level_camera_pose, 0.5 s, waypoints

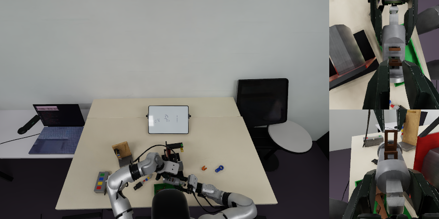R 42 890 286, -96 6 27, 27 3 96, 36. L 7 838 298, 42 90 -14, -28 -1 -96, 15. Camera 1009, -1 75 67, 100 2 0
R510723322404506527527503596036 L502709325542590486472499404015

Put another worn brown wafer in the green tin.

R510723322404507527527503596000 L502709325543589486473498404000
